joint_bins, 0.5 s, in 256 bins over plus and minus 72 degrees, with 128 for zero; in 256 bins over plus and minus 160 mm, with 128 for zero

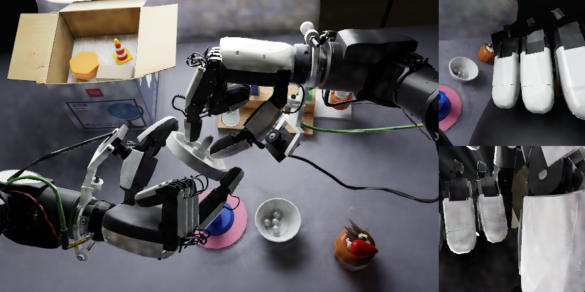R joints -22 -88 102 119 -67 -138, 401 52 226, -85 52 0, -49 -80 -35, 17, tips 40 92 67, 43 50 71, 22 73 5, 37 71 -9, 48 71 -25. L joints 47 -61 71 68 -77 142, 393 56 216, 76 -59 -27, -63 -77 -11, 81, tips 40 -126 73, 41 -19 78, 22 -72 11, 34 -72 -3, 47 -70 -18. Camera 136 -7 712, 47 7 -88, 1 -100 -8

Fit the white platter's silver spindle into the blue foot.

130 128 132 126 126 132 68 128 129 128 128 127 128 128 128 128 128 128 128 128 128 128 128 128 128 128 128 128 194 128 128 128 128 128 128 128 128 128 128 128 128 128 128 128
